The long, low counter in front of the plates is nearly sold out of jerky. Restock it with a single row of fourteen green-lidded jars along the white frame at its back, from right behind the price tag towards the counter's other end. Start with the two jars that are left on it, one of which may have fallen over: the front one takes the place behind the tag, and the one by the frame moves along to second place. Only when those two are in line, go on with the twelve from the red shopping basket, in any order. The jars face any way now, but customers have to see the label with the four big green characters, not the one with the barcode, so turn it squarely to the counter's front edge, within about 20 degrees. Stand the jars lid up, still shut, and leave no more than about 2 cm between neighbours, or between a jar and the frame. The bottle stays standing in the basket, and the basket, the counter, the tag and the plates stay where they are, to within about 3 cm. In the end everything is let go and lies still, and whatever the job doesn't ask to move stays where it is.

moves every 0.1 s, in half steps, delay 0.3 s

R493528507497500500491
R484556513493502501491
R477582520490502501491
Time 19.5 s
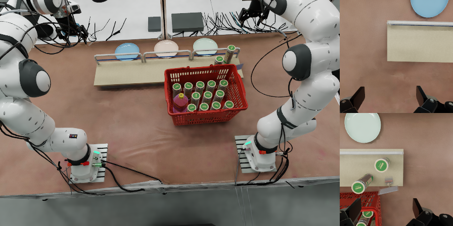C564 R613688478500600497600500504089e629626363 L369693450501600491600500509089e371622339

R476576521492502500500
R470578524490504501500
R469578522490506501500
R466578525489508503500
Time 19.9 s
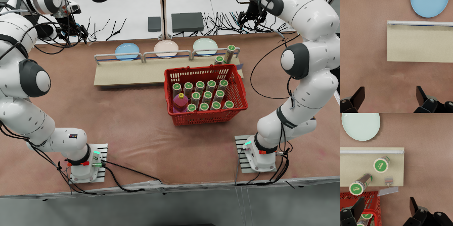C564 R612695479501600494600499504080e628627366 L369693450501600491600500509089e371622339

R470560524492508503500
R470564527490508504500
R469568528490508504500
R466574528487508504500
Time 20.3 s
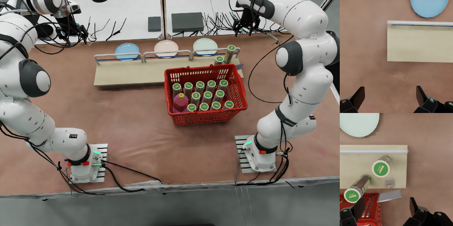C564 R610707480502599488600499504080e627630372 L369693450501600491600500509089e371622339

R467562527490508504500
R469558525490508504500
R473548521493508504500
R476540518493508504500
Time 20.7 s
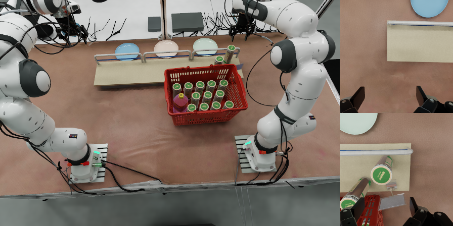C564 R608720483502598482600499502080e626635379 L369693450501600491600500509089e371622339

R479532515496506504500
R479524513496506504500
R479518513497506503500
R480514511499506504500
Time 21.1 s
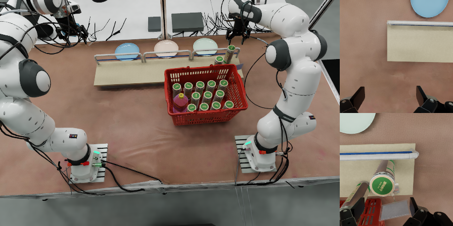C564 R606729485502597478600499501080e624640385 L369693450501600491600500509089e371622339

R480512511499506504500
R480512511499506504500
R482514513499506504500
R482510513499506504500
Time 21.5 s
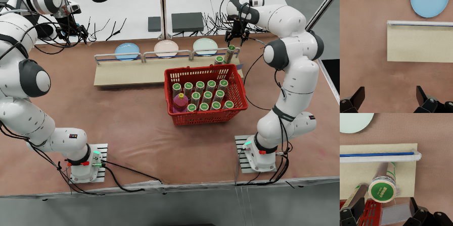C564 R605733485502597476600499501080e624642387 L369693450501600491600500509089e371622339

R482506513499506504500
R482502513501506504500
R483498511501506504500
R482494510501506504500
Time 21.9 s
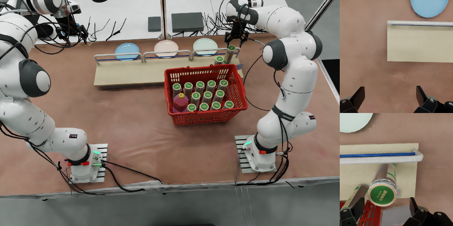C564 R605735485502597475600499501080e624643388 L369693450501600491600500509089e371622339

R483494508501506504500
R486496508
R491498506
R497502503
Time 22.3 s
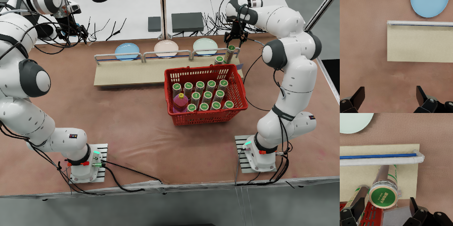C564 R604736486501597475600499500080e624644389 L369693450501600491600500509089e371622339

hold
hold
hold
hold
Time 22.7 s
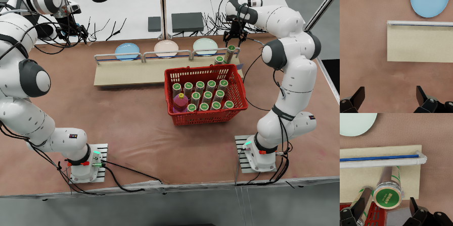C564 R603735487499597476600500498080e624644389 L369693450501600491600500509089e371622339

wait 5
R501508499497498500500
R499518499
R500528500
R499536501
R500536503
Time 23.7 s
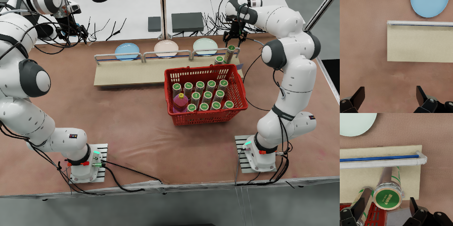C564 R603735487499597475600500498080e624645390 L369693450501600491600500509089e371622339

R499530504
R499526504
R500524503
R499522501
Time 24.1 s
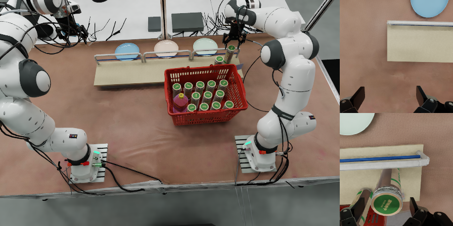C564 R603739486499597474600500498080e623646391 L369693450501600491600500509089e371622339

R500522500
R500520497
R499516496
R500512494501496501460
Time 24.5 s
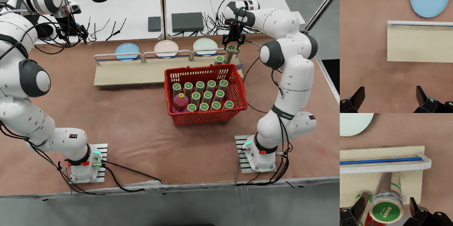C564 R603742487499596474600500498080e623647392 L369693450501600491600500509089e371622339

R500510494501496501460
R500508494501496501460
R500506494501496501460
R500506494501496501460
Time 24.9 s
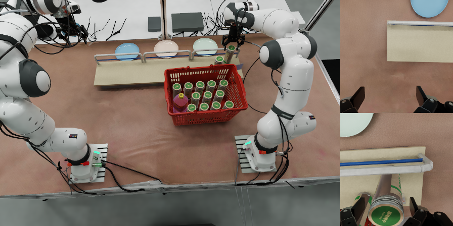C564 R603744487499597474600500498072e623648392 L369693450501600491600500509089e371622339

R500506494501496501460
R500506494501496501460
R500506494
R500506494
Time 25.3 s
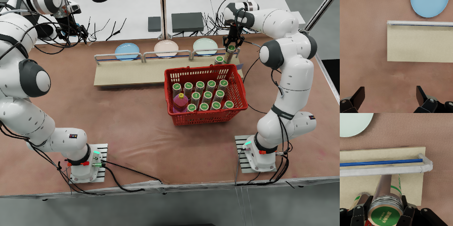C564 R603744487499597474600500498053e623648392 L369693450501600491600500509089e371622339

R500506494
R500506494
R500506494
R499506496
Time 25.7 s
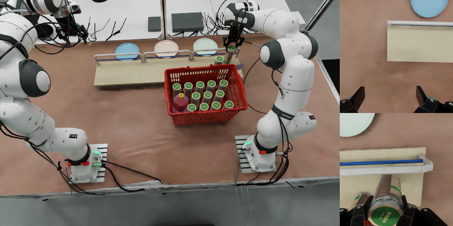C564 R603744487499597475600501499053e623647392 L369693450501600491600500509089e371622339

R499506496
R499506496
R499506496
R499506496
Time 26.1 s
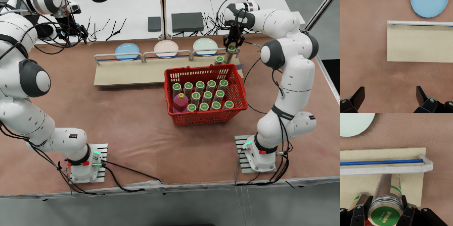C564 R603744487499597475600501500053e623646391 L369693450501600491600500509089e371622339

R499506496
R499506496
R499506496
R499506496
R499506496
R499506496
R499506496
R499498496499516499490
R499490496497532500490
R496486496497548500490
R496482496497558500490
R496478496497562500490
R494474494499562499490
R494472494497562497490
R494468494497560497490
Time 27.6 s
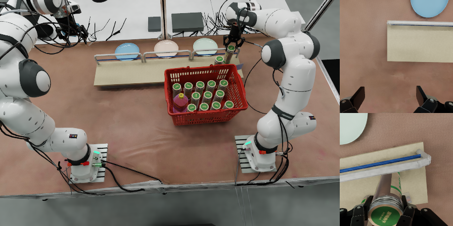C564 R602744487493597476598502480053e624646391 L369693450501600491600500509089e371622339

R493466496497560497490
R492464497499562499490
R492466497499562499490
R490466496499562496490
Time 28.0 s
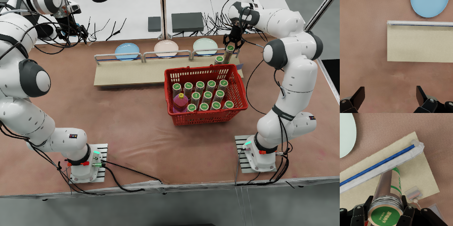C564 R600744487486596478588502453053e625644389 L369693450501600491600500509089e371622339

R489468494499560496490
R486470494497560497490
R484472496497560497490
R487472496497560497490
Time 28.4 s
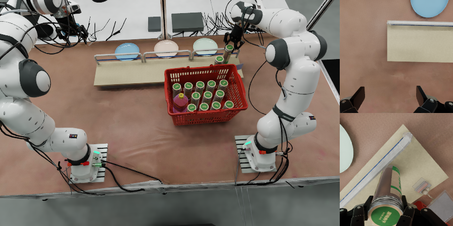C564 R599742488480596482571502429053e626641386 L369693450501600491600500509089e371622339

R486474497499560499490
R486476497499560499490
R486478497499562499490
R487478499499562499490
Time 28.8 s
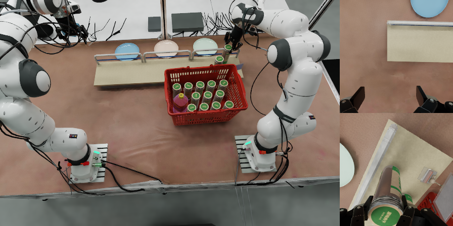C564 R597742488476596487551501414053e626639384 L369693450501600491600500509089e371622339

R487480499499560499490
R489480500499560499490
R490482501497560500490
R492484503497560500490
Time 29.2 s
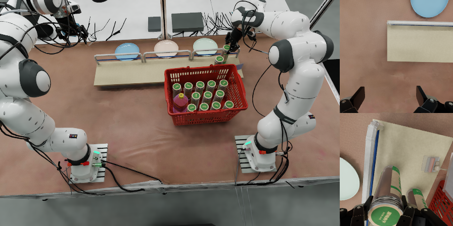C564 R595743488474596496521501402053e625635380 L369693450501600491600500509089e371622339

R493486504499550501490
R494490503499538501490
R497490503497524500490
R497490503497514500490
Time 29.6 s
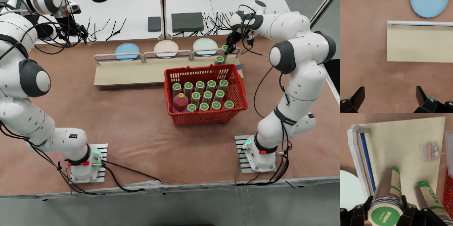C564 R594744488474596502495501400053e624634377 L369693450501600491600500509089e371622339

R497490503497510500490
R497490500497508500490
R497490500497506500490
R497490500
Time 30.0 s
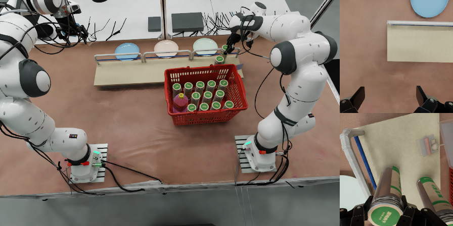C564 R594744489474596506482501402053e624632375 L369693450501600491600500509089e371622339

R497490500
R497490500
R497490500
R497490500
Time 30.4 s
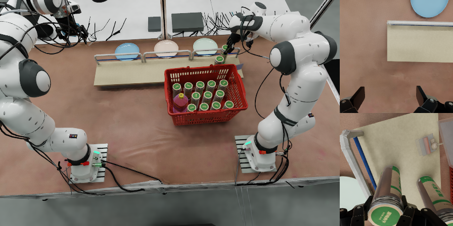C564 R594744489474596506479501402053e624632375 L369693450501600491600500509089e371622339

R499490501
R499492504
R499492507
R499494507
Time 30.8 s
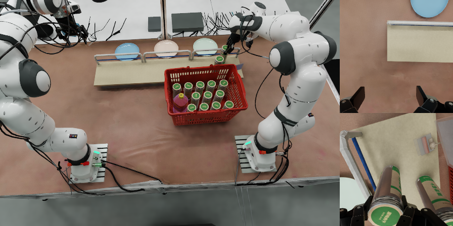C564 R594744488474596505479500402053e623632375 L369693450501600491600500509089e371622339

R500496506
hold
hold
hold
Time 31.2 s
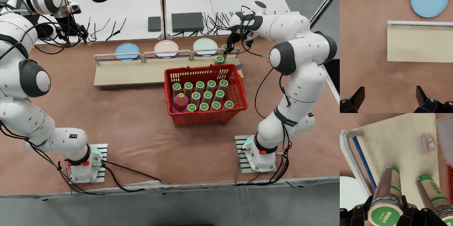C564 R593743488474596505479500402053e623632374 L369693450501600491600500509089e371622339

hold
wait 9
R497504500500500500517
R497502500500500500517
R497502500500500500517
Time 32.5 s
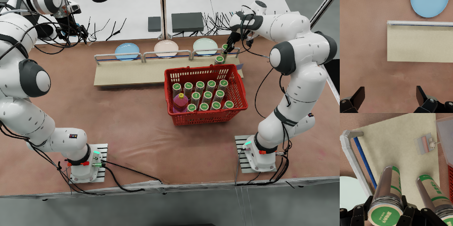C564 R594742489474596506479500402053e623632375 L369693450501600491600500509089e371622339

R499502501500500500514
hold
hold
hold
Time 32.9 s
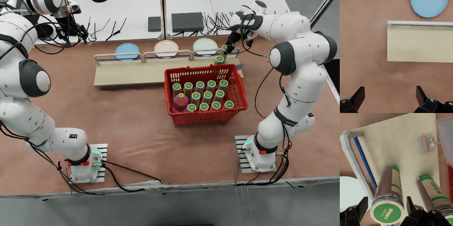C564 R594742489474596506479500402070e623632375 L369693450501600491600500509089e371622339

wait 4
R500478503504488496500
R500452503507476493500
R503438500509460489500
R509432494510448484500
R513432490511442483500
R513434487511440483500
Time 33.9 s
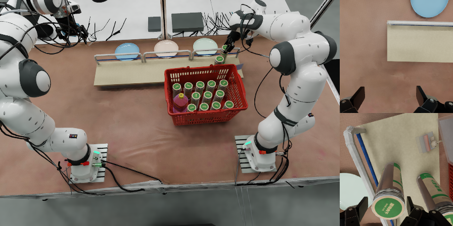C564 R593741490474596506481501402070e623632375 L369693450501600491600500509089e371622339

R511440477510440482510
R507444470510442482510
R500456458510440482510
R496466448510440482500
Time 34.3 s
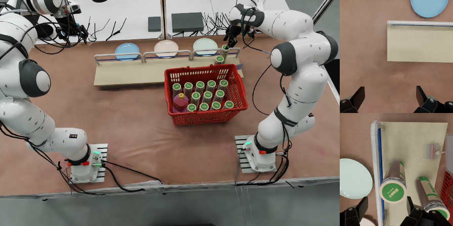C564 R591731490477597505509507401070e623631373 L369693450501600491600500509089e371622339

R492480441510440482500
R492492435509440480500
R493502431507440482500
R493506428507440482500
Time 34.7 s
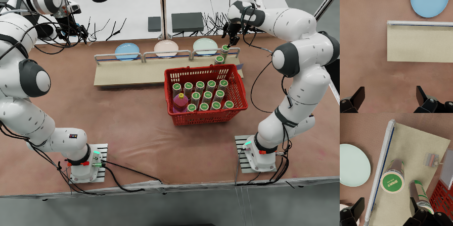C564 R589726487482598503536510407080e623630371 L369693450501600491600500509089e371622339

R495508429507440482500
R496510431507438482500
R496512434507438482500
R496516436507438484500
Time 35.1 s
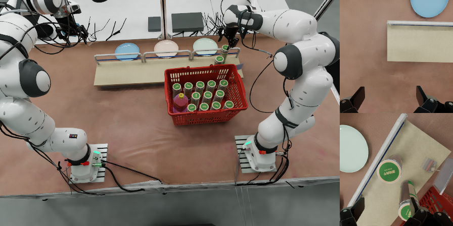C564 R584726480487599502560509421080e623628367 L369693450501600491600500509089e371622339

R497518441507440484500
R500518446507444484500
R504514456507454487500
R506512463506464489500
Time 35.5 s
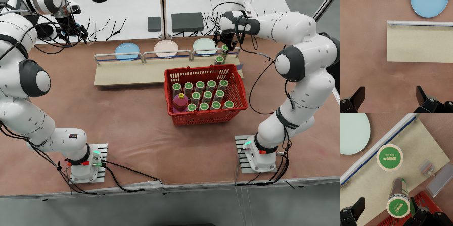C564 R581729474491600500578506438080e622627365 L369693450501600491600500509089e371622339

R511512469507472490500
R513510473507476490500
R514510475506480492500
R511508475506480492500
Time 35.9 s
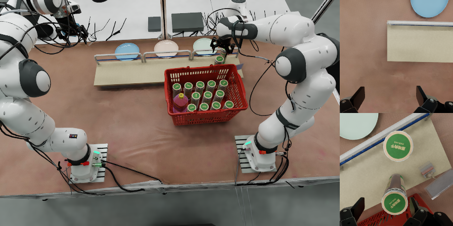C564 R578733468495600498590503457080e622627363 L369693450501600491600500509089e371622339

R511508475506480492500
R511506477507482493500
R513502482507486493500
R516498485507488493500
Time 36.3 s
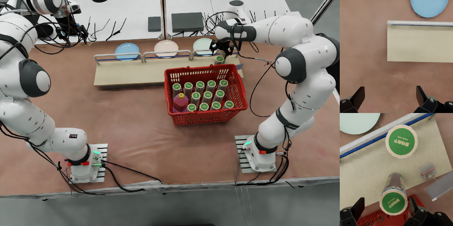C564 R578735466497600498593502462080e621627363 L369693450501600491600500509089e371622339

R517494486506490494500
R517494486506490494500
R516494487506490494500
R514494486506492494500
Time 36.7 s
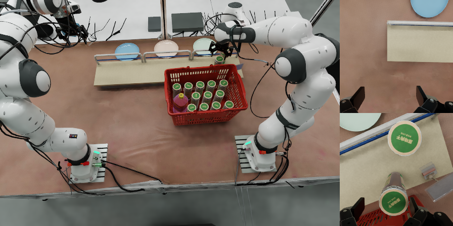C564 R577737465497600498594502466080e621626363 L369693450501600491600500509089e371622339

R510494487504494496500
R507496493
R504498499
R504500504
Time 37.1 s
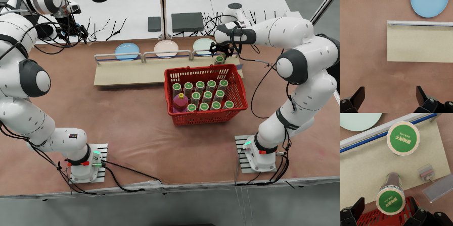C564 R578736464499600500595501469080e621626362 L369693450501600491600500509089e371622339

R501502507
R500504506
R497504506
R496504504
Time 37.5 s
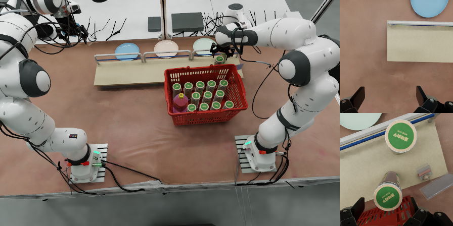C564 R579735463500600501596500470080e622625359 L369693450501600491600500509089e371622339

R496504504
R497504506
R497504506
R497504506
R499512507499494501500
R499520510499488501500
R499528510499488501500
R499532510499492501500
R499530507
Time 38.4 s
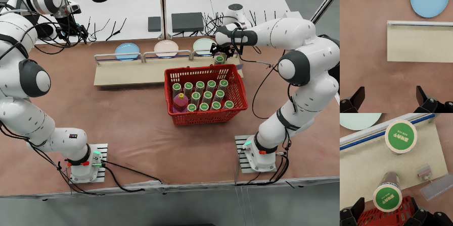C564 R579736463500600501596500471080e622625360 L369693450501600491600500509089e371622339

R500524506
R500520503
R501516501
R500516500
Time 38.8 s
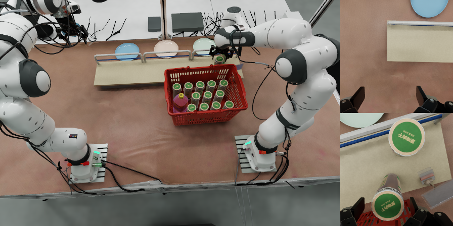C564 R579741464500600501597500476080e621626362 L369693450501600491600500509089e371622339

R501514499
R503512497
R503510494
R503506494501500501460
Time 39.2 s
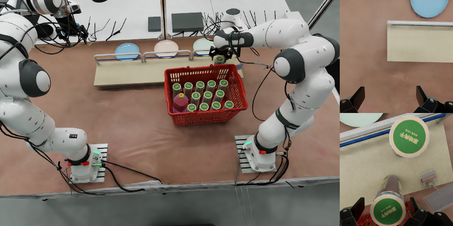C564 R579743464500600501597500476080e620627364 L369693450501600491600500509089e371622339

R503504494501500501460
R503502494500500500460
R504500493499500501460
R504500493499500501460
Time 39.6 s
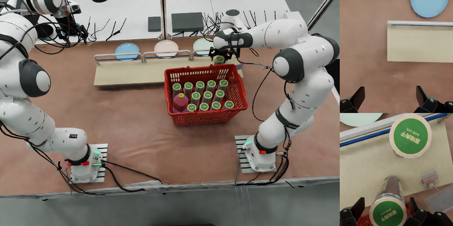C564 R579745465500600501597500476072e620627365 L369693450501600491600500509089e371622339

R504500493499500501460
R504500493499502501460
R504500493
R504500493
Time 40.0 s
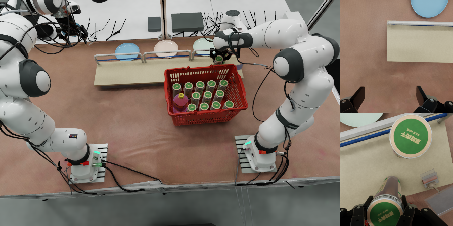C564 R579745465500600501597500476054e620627365 L369693450501600491600500509089e371622339

R504500493
R503500494
R501500493
R500500494
R497500494
R496500496
R496500496
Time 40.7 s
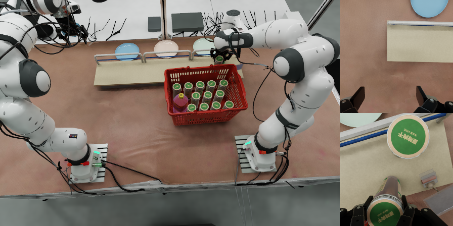C564 R580745465500600501597500476054e620627364 L369693450501600491600500509089e371622339

R494500497
R494500497
R494500497
R494500497
R494500497
R494500497
R496500499
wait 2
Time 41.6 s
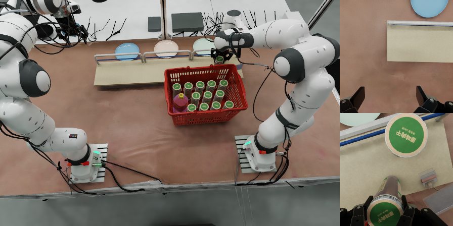C564 R580745464500600501597500475054e621627364 L369693450501600491600500509089e371622339

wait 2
R500484500
R503468500
R520438500500512500490
R540408506503524500490
R565388514503538500490
R585380520504548499490
